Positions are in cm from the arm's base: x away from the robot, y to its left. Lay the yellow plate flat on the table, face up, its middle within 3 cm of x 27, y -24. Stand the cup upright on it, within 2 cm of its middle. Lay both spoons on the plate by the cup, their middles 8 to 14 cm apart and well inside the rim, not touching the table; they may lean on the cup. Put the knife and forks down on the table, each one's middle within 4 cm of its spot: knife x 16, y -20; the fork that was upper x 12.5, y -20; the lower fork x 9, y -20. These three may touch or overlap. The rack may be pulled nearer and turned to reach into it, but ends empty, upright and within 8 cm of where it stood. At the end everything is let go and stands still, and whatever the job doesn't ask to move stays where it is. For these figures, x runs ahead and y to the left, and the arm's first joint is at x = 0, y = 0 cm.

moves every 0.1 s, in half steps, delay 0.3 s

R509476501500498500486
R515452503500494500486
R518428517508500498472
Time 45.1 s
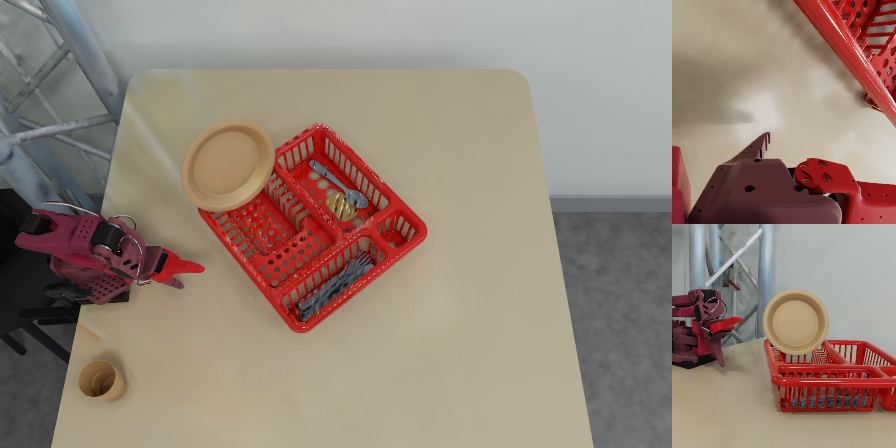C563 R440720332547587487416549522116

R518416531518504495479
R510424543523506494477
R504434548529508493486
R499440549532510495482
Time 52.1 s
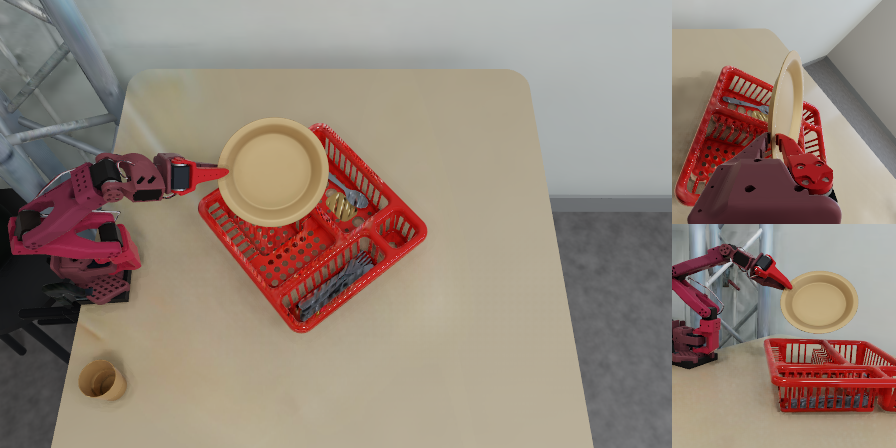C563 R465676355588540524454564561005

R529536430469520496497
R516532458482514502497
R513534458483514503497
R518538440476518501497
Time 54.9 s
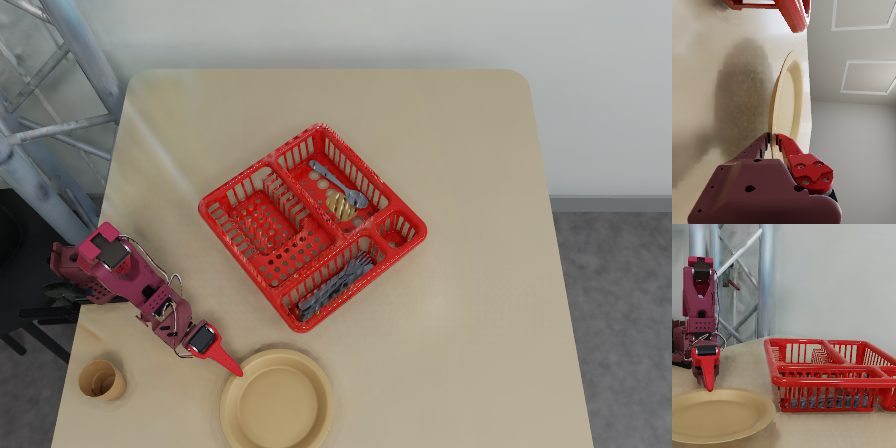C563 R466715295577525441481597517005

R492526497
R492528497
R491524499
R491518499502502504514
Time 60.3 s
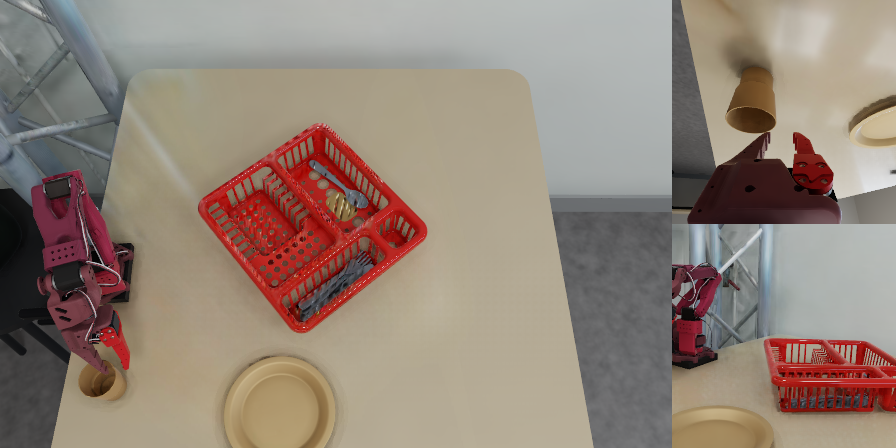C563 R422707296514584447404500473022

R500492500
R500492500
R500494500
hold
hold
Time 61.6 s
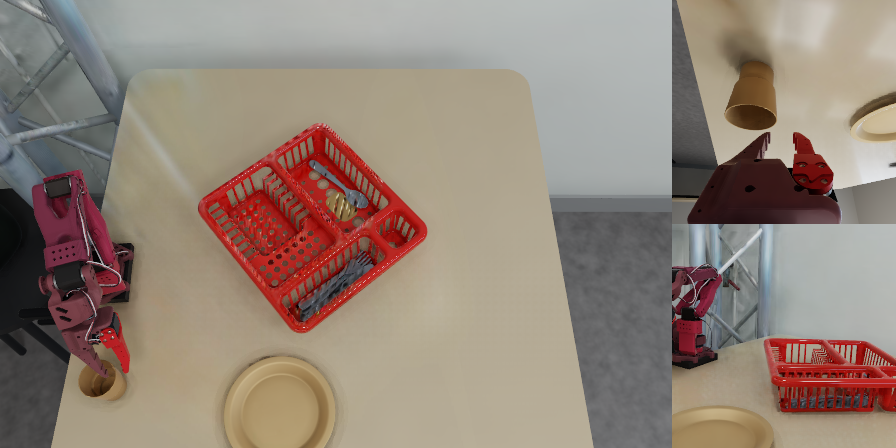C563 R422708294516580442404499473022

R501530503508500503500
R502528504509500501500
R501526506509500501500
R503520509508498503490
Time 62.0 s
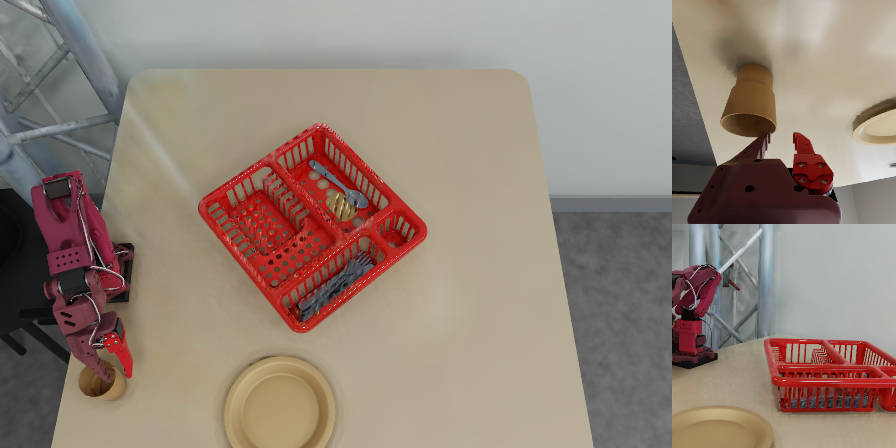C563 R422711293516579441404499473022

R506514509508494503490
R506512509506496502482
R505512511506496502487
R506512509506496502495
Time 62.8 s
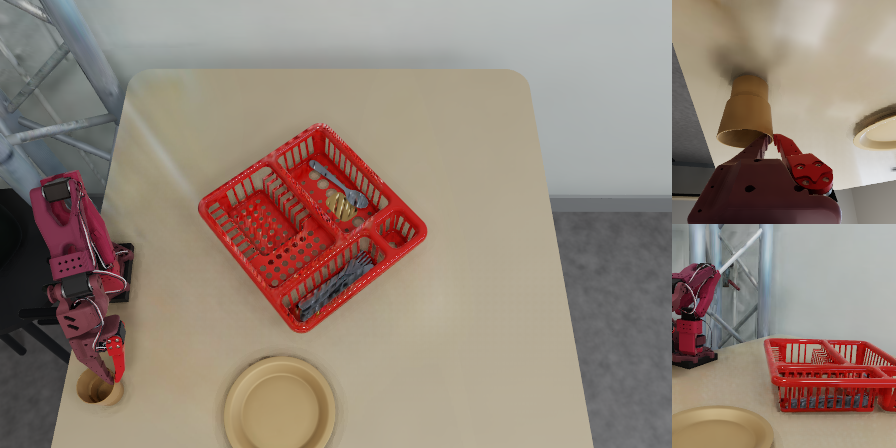C563 R422713293516580442404499473003

R501510506
R501508506
R499506504
R501506503
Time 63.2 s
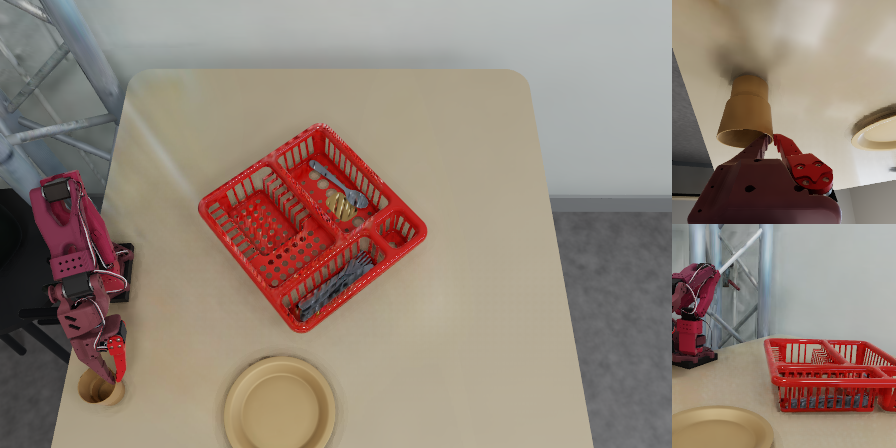C563 R423713293517580442404499472003

R501504503
R501504503
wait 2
R500474500500500500499
R500444500
R528434480494488498499
R557432456486478496499
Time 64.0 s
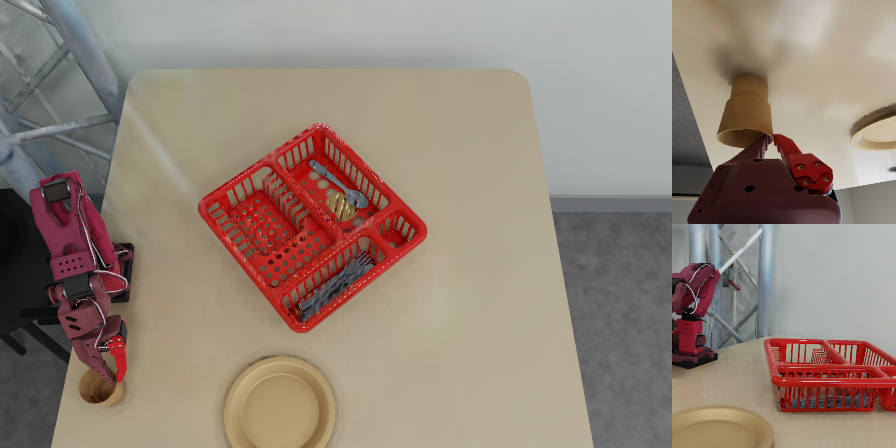C563 R423713295516582446404499471003

R567460460489476495499
R567482467491478496499
R563486470489480495499
R565484473490480493499
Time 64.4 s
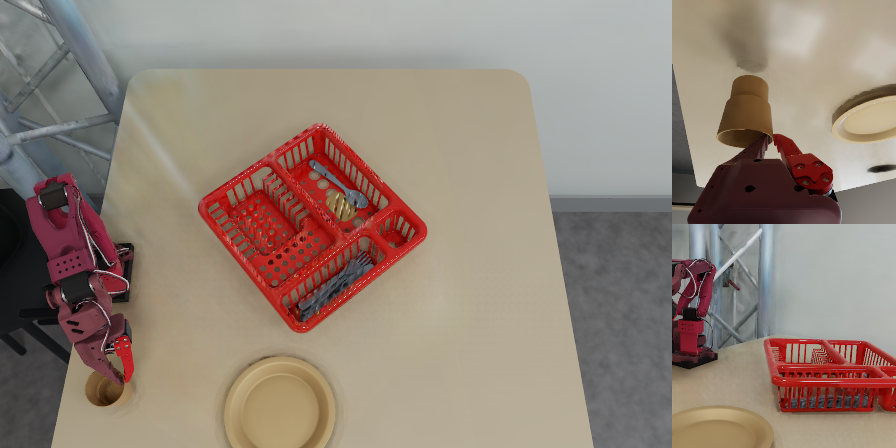C563 R434705291523584451410499456003

R569484478490480493499
R568484480490480493499
R569484486492480495499
R573484491493480493499
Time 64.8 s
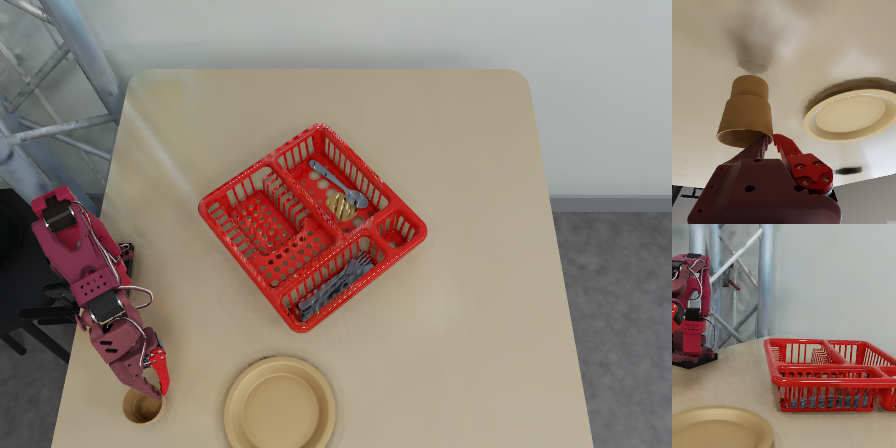C563 R447706287531583454418499442003

R568484495494482494499
R567484501494482494499
R570484503493482493499
R569484505493482493499
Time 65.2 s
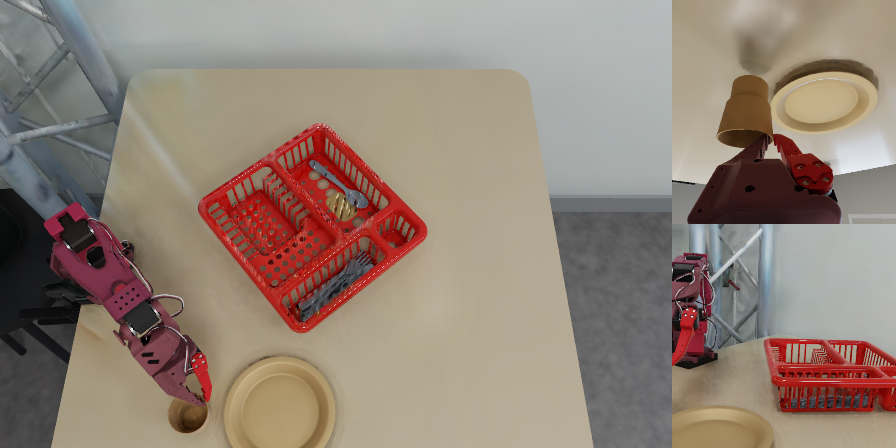C563 R460706286538582458427499432003

R567486508493484493499
R567490511496484492499
R560490511494484494499
R541500503494490494499
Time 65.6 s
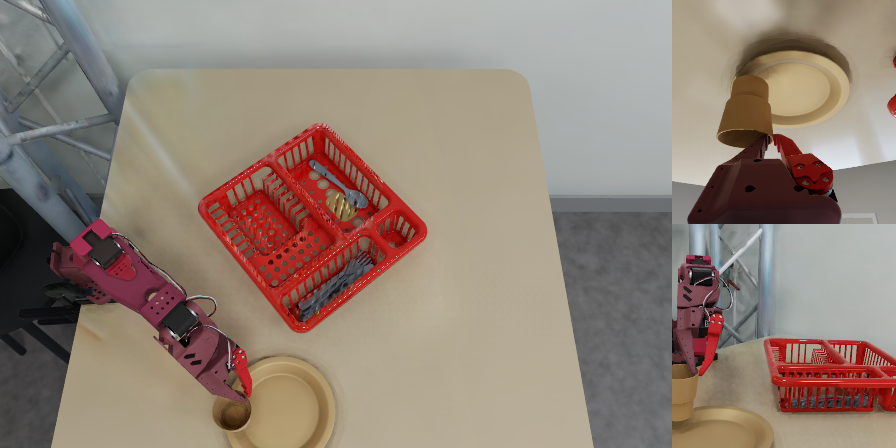C563 R476707289545582464439499421003

R523510498496496495499
R513504494
R508496491497500493499
R504504493498500496499
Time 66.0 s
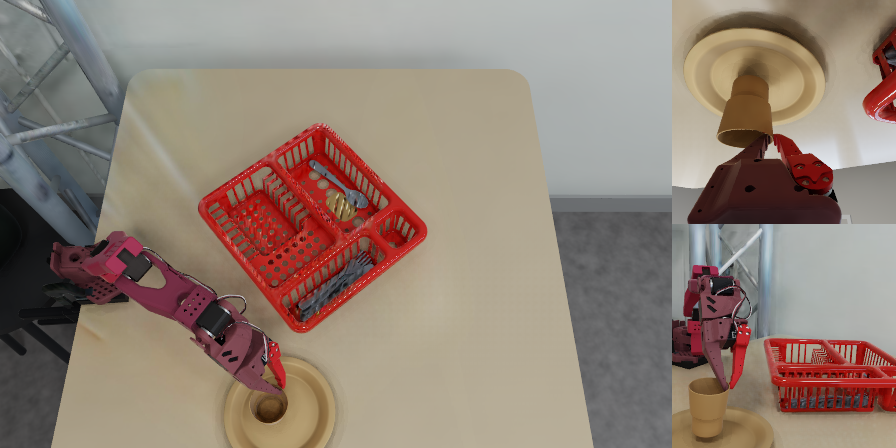C563 R482712292545584469444499417003

R502506494498500499499
R501508496
R499510497500502500499
R496506492500504500514
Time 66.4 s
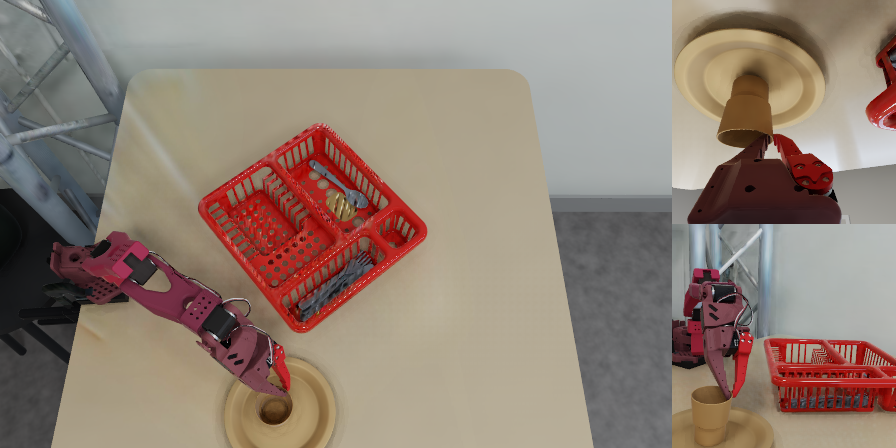C563 R484712291548582467444499417003

R492502487500506500508
R492502487502504501505
R497484483496504495508
R498482484496504495509
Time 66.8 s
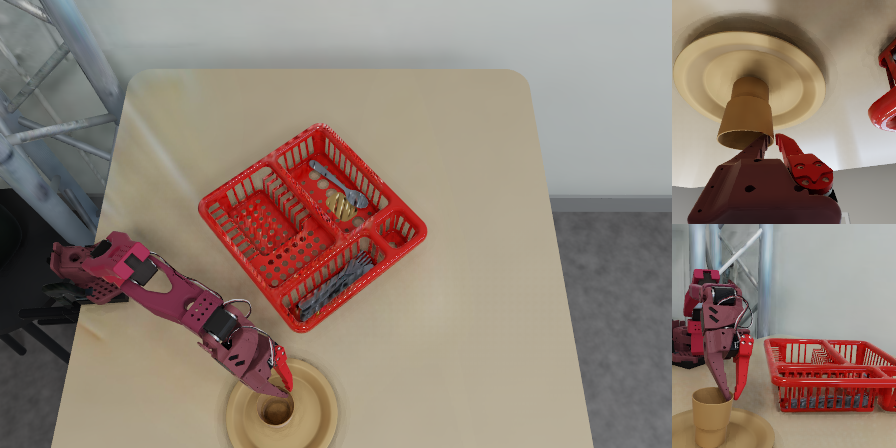C563 R483716291545584469444499417011

R500482486497504493506
R500480486496504492500
R499482487494504494500
R500482486496504495500
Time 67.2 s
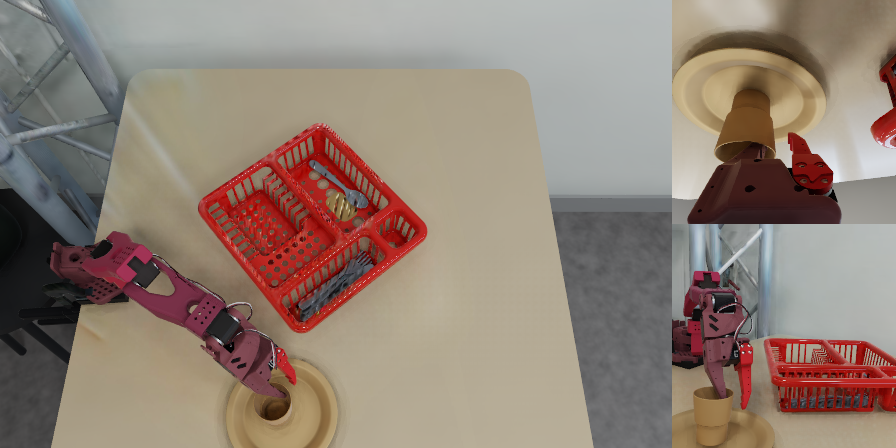C563 R483716292545584469444499417018

R500478486496504492500
R500480486496504492500
R499482490496502495500
R500486493
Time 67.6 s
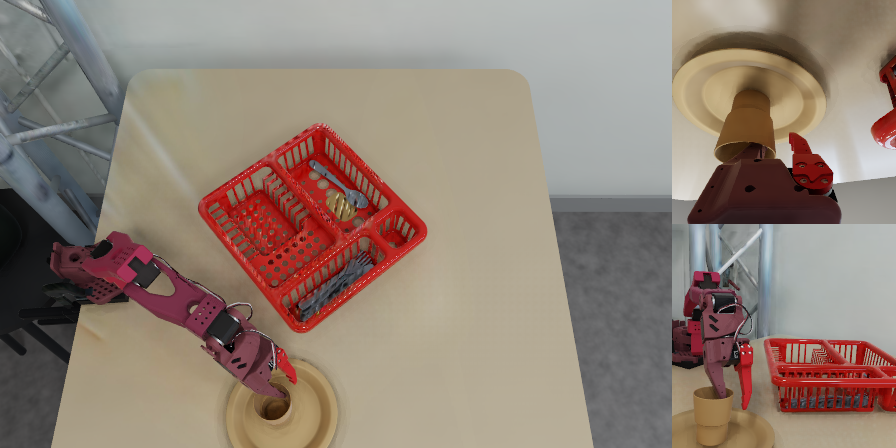C563 R483716291545584469444499417018

R501490496
R502490497
R502490497
R501496498
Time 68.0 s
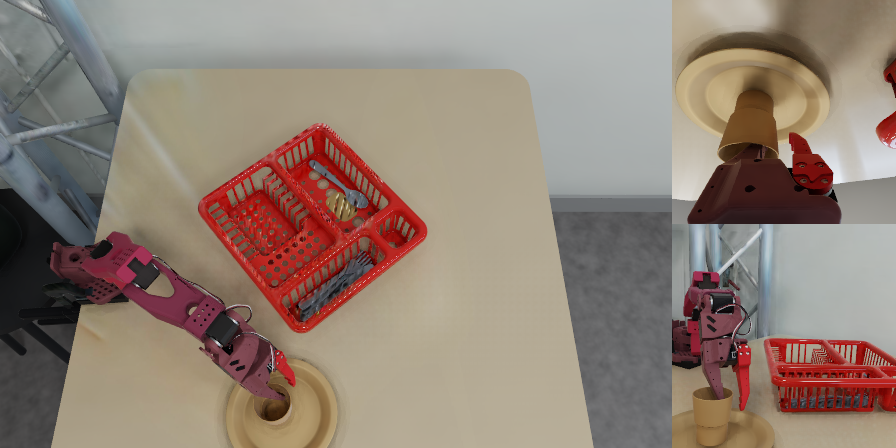C563 R483716290544584469443499418018

R501496498
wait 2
R498468503
R493438507499500497500
R488424521499500497500
R484426535504500501500
R489464557516502505500
R494498570522504510500
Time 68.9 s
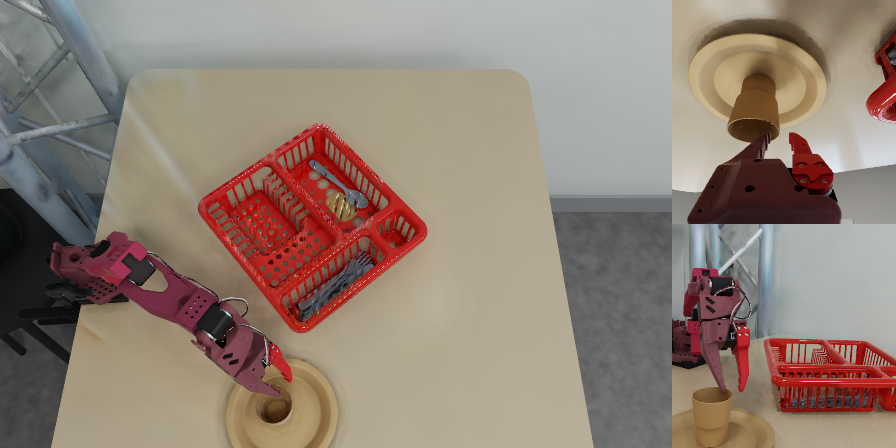C563 R481706292545583468443499418018

R496516576523502515500
R492516571523504515513
R488514576522506517513
R488514569519506515508
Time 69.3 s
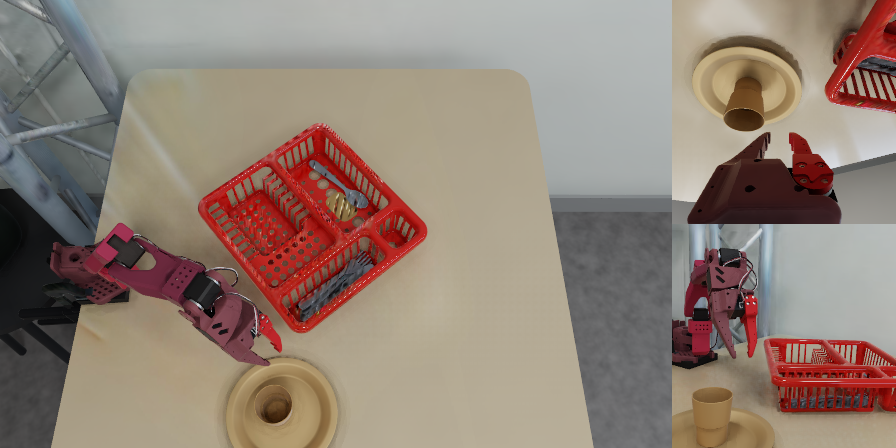C563 R478701302541588476440506420018

R482514567517506518500
R476516570519508522500
R477514564514506519500
R473514559513506520500
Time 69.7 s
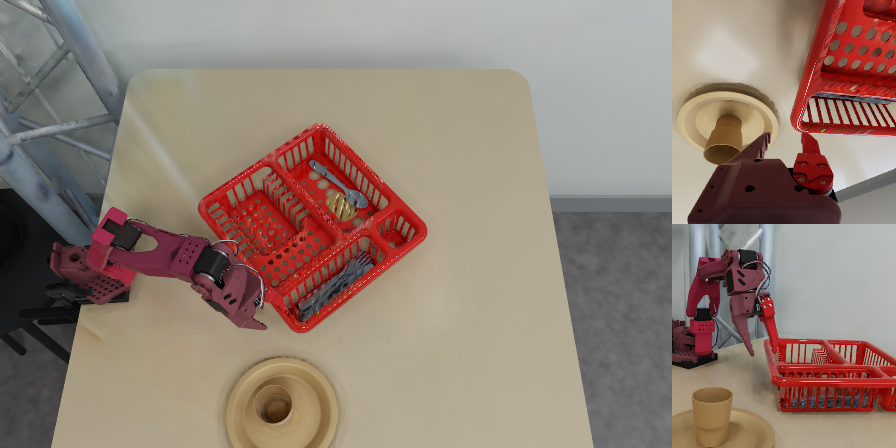C563 R476703316530595488434511426030

R472512553510508521500
R475512546508504517500
R479510539505504515500
R485506526504502512500
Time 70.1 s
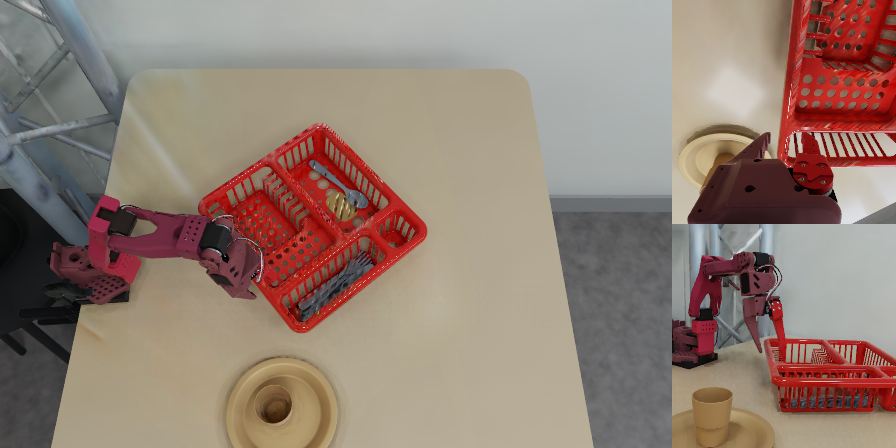C563 R471705328516599496427509432030

R486506522503500509500
R486506522503502509500
R486506522502502511500
R487506520502502508500
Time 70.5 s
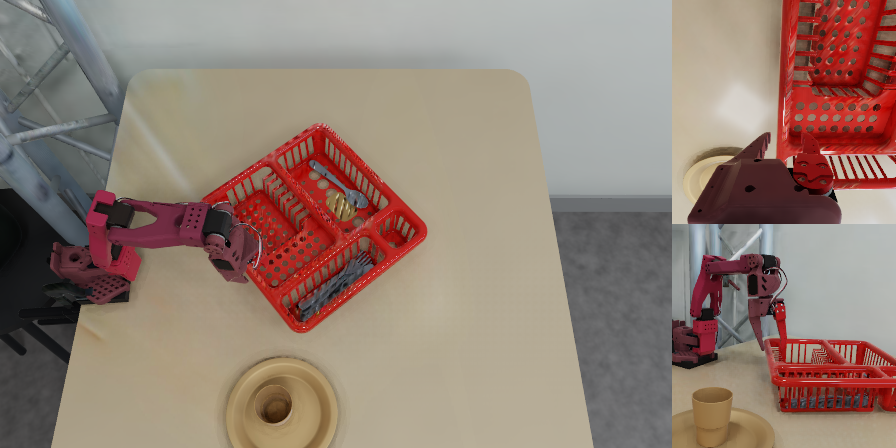C563 R468706333510599498425506434030

R488506518502500508500
R487506516502500508500
R486506517502502508500
R490506515500500507500
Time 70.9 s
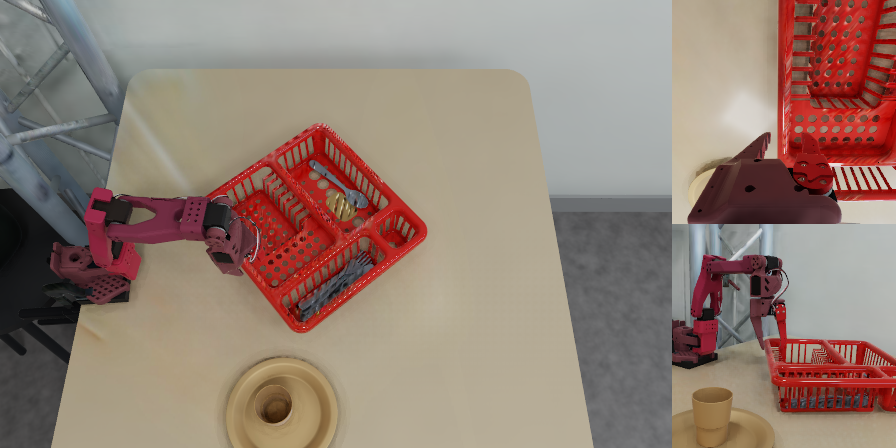C563 R466706335506600498423503436030

R493504510501498506500
R496504507
R496504507
R496504507
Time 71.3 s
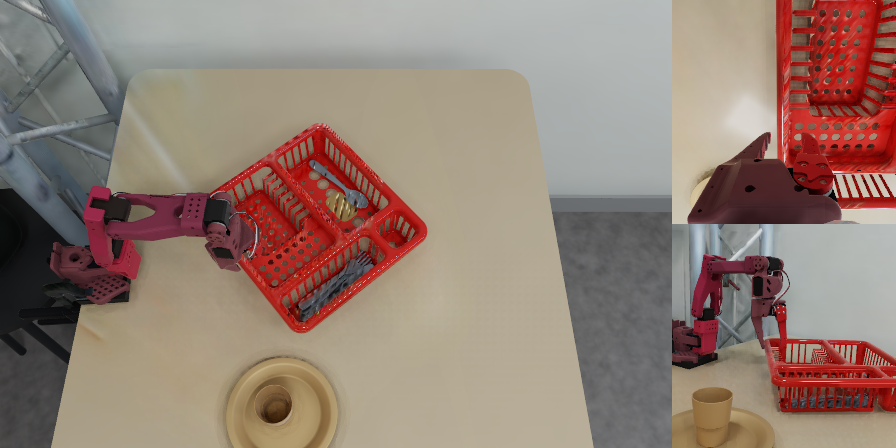C563 R465707337504600499423502437030

R496504507
R495502504
R498502503
hold
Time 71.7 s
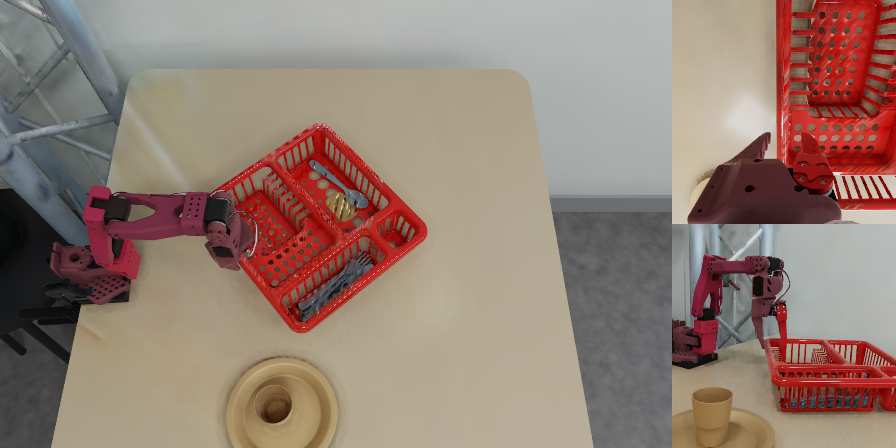C563 R465707337503600499423501436030

hold
hold
hold
R502516501
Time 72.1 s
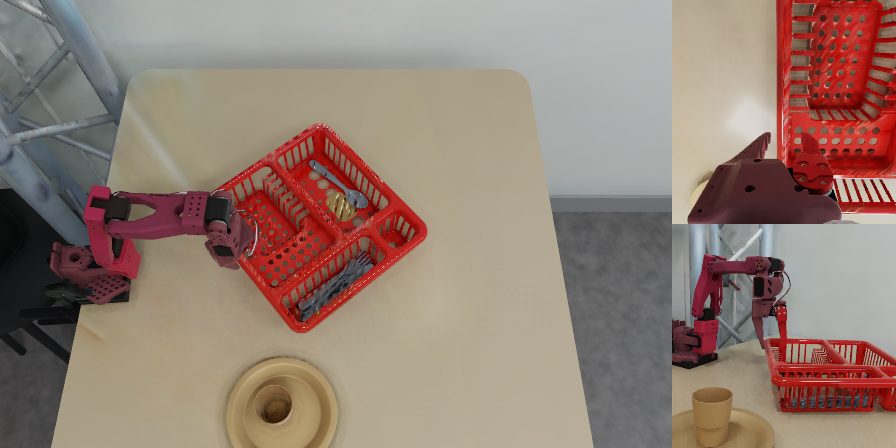C563 R464708338502600499423501436030

R504534501499500497500
R503540499500500500500
R499540502
R502524504499500502485
R502506504499500502485
R505502503500500500476
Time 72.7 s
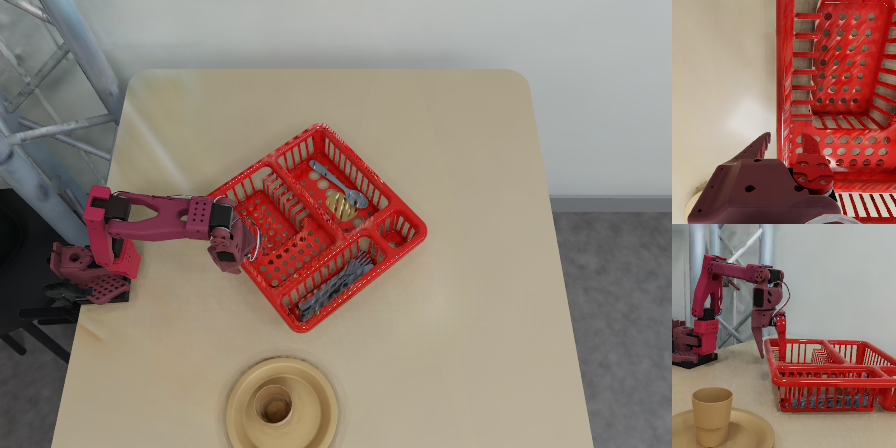C563 R465714338503600499423502436030

R505506503501500503483
R506496502500500500487
R507486500501500498487
R503490507500506500487
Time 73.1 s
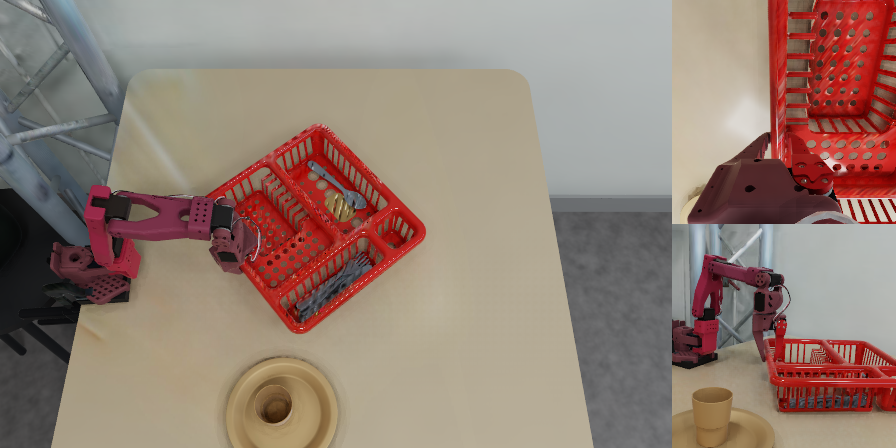C563 R465714338503600499423501436015

R505498515499512497490
R503502521499516497490
R499504523501520498490
R499502528501526498490
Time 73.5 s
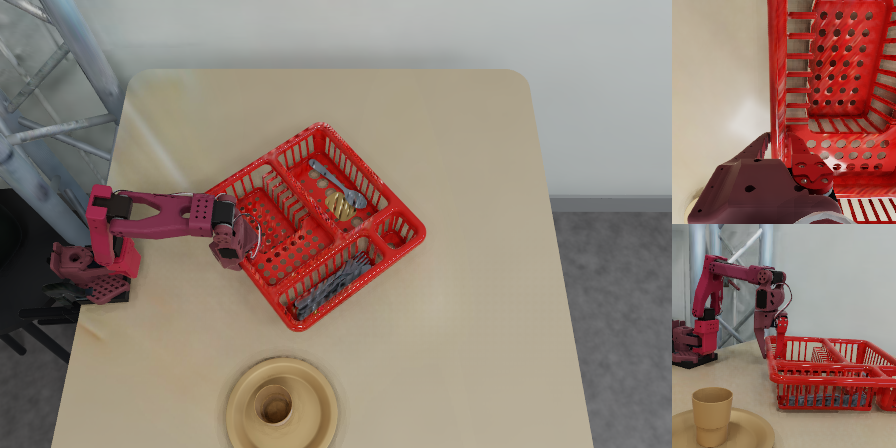C563 R465713341501600499419500441015

R495500533501532498490
R493498536501534498490
R491498535502534497490
R491498535502532497490
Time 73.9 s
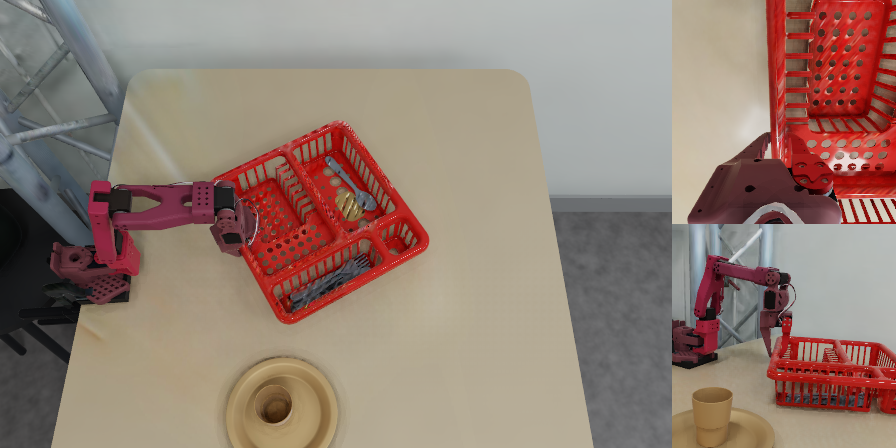C563 R463714348501600499409500459015

R490498534502532497490
R487498534502532497490
R485498533502534497490
R485496533502534497490
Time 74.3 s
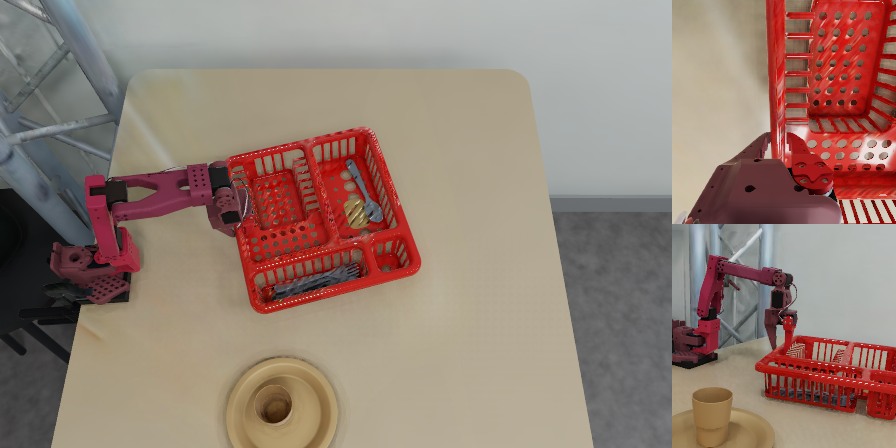C563 R461714355500600499402500481015

R485496533502534497490
R484498532502532497490
R481496533502532497490
R479496529502532497490
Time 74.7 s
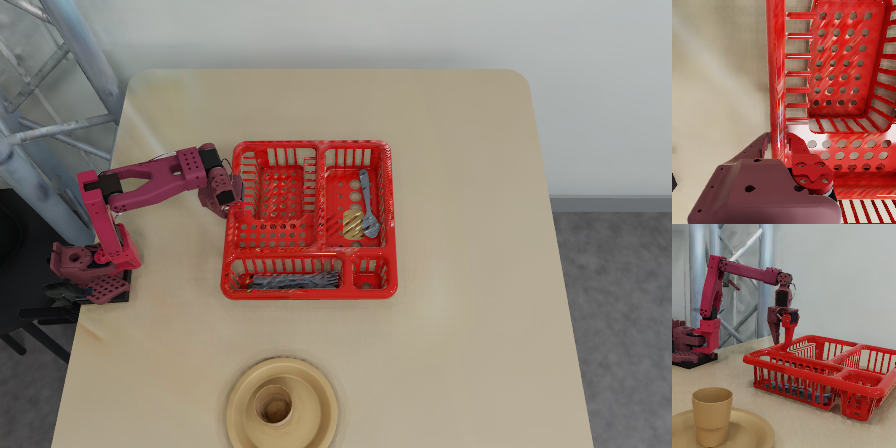C563 R456714363500600499401500510015

R480498527502532497490
R489498517502518497490
R490496515502514497490
R488496518503520495490
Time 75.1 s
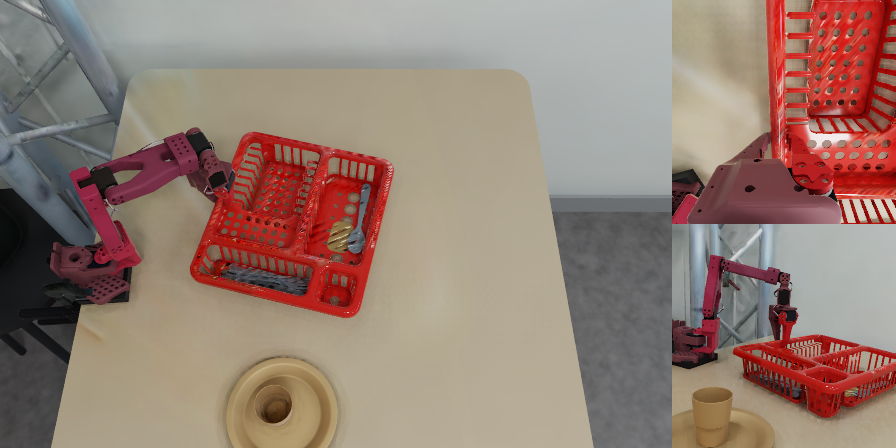C563 R451714368500600499406500533015

R491496513502516497490
R495496511502512497490
R495498511502512497490
R496496509502508497490
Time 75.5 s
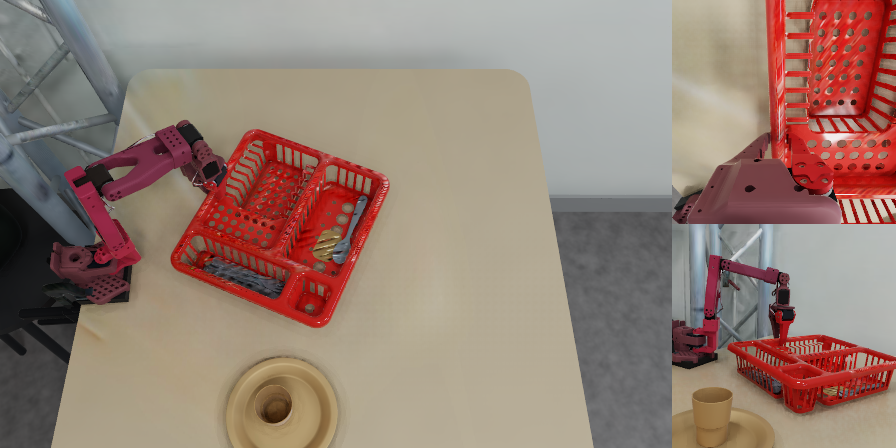C563 R449714371500600499410501544015

R499502504
R501508503
R502514501501502498490
R502512501
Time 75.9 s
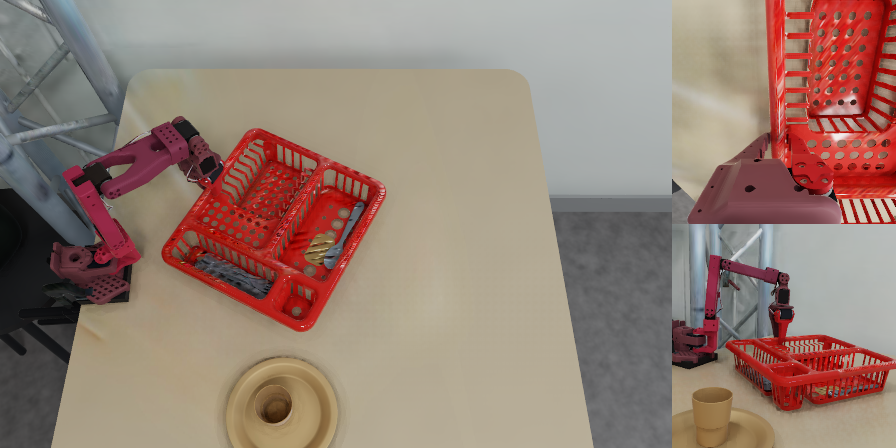C563 R448714372500600499412501548015

R500508500
R502506501
R502508501
R500508500
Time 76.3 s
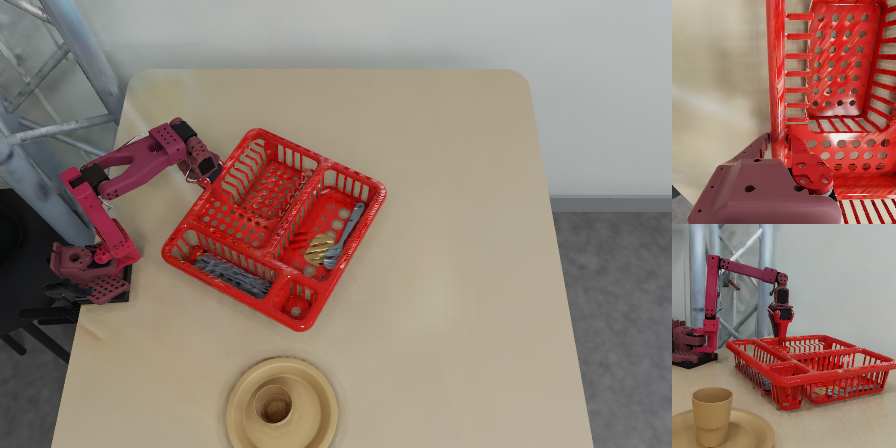C563 R448714372502600501413502549015

R500508500
R500506500
R500504500
R498504499
R498504499
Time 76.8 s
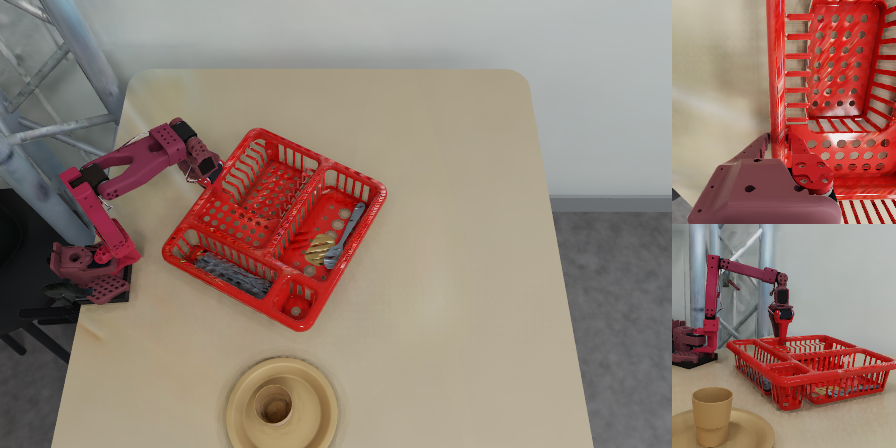C563 R448714373503600502413502549015

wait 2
R498502499499498502505
R497504501
R497504501498496503514
R497502501498494503508
R496498499498496503513
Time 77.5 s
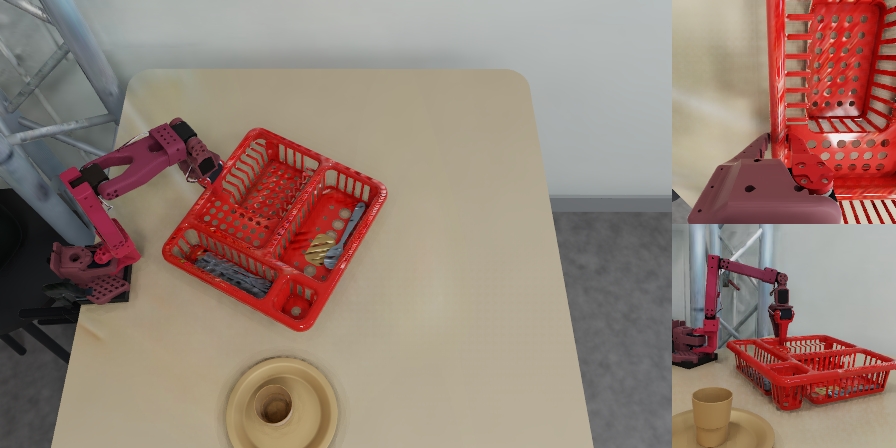C563 R448714373503600502413502549017

R499496502500498500507
R501464503501498498500
R499432504502500497495
R527438491506500494495
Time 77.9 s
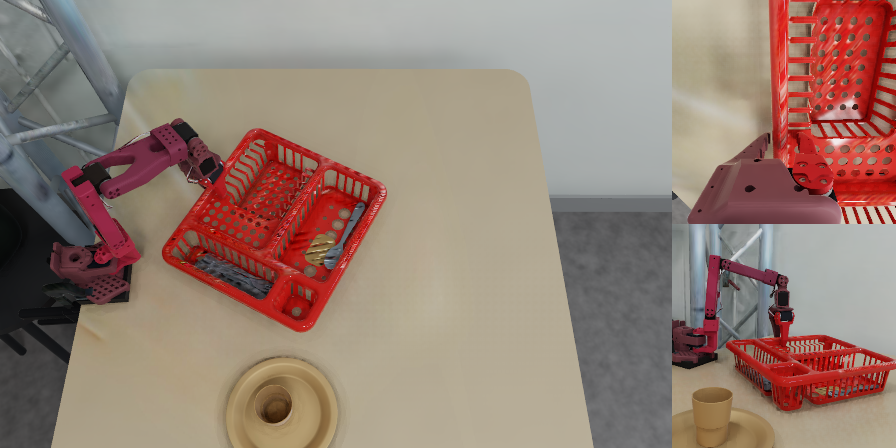C563 R448715373503600501412502548029

R551456474507498493500
R552468465504502493500
R547484457503502495486
R550492449502500494486
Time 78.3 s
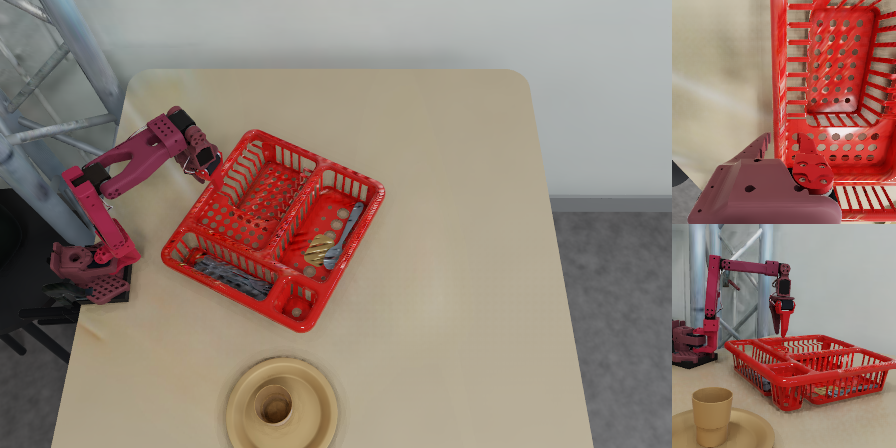C563 R451706370502600500412502547026

R552494446502502494490
R545494443502502494500
R539494437
R540494435499502494500
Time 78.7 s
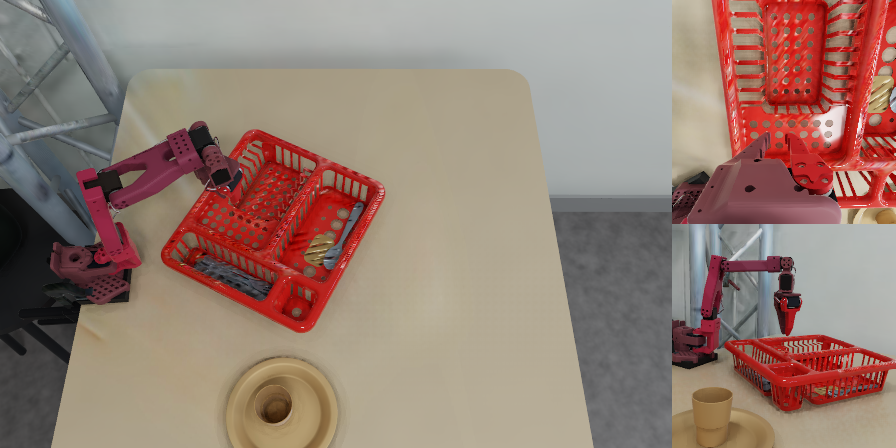C563 R461705359504600501412504547012

R534494434500502493490
R525494437499502494490
R519494446499502494500
R517494456499502494500
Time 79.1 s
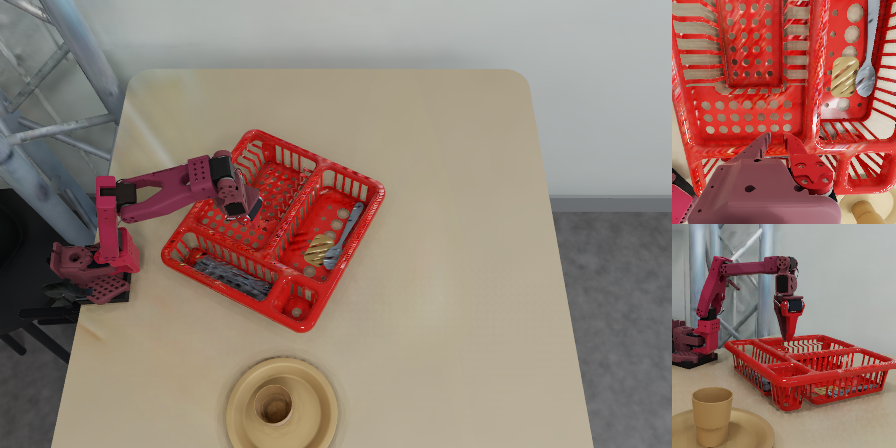C563 R468706348507600500412506547005

R510492473
R506492476
R506492473498500496500
R505494474
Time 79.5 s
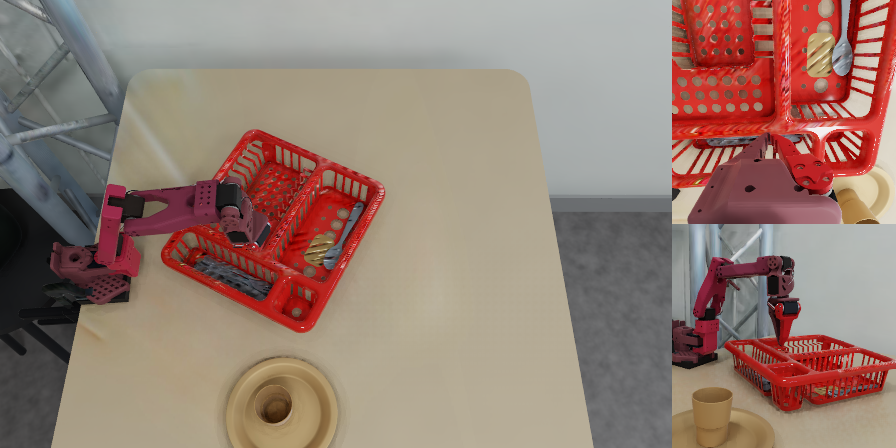C563 R471706340509600499412508548000

R504492479
R504492479
R504492479498500496500
R505492482
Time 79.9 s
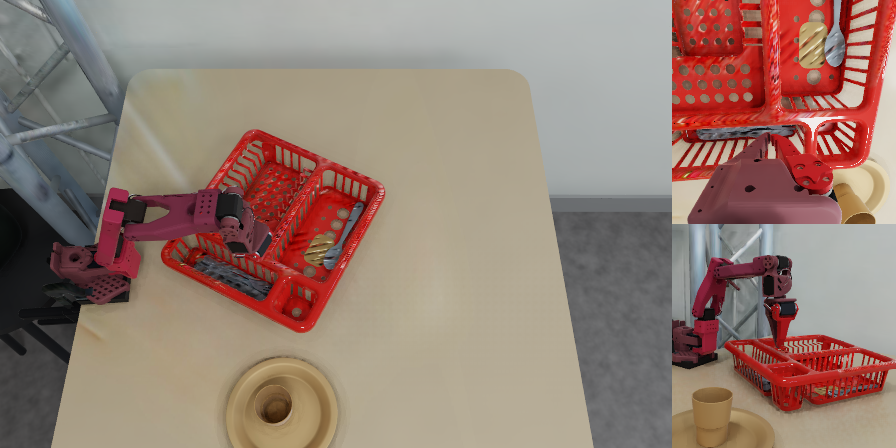C563 R472706336510599498412509547000

R505492482
R504492486
R502492489
R500492493
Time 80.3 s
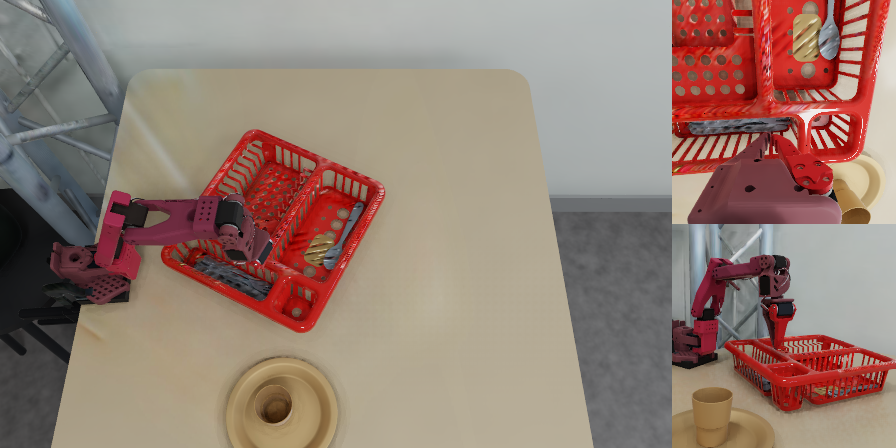C563 R472706333511599498412510547000

R500492493
R502492494
R502492494
R501494496
hold
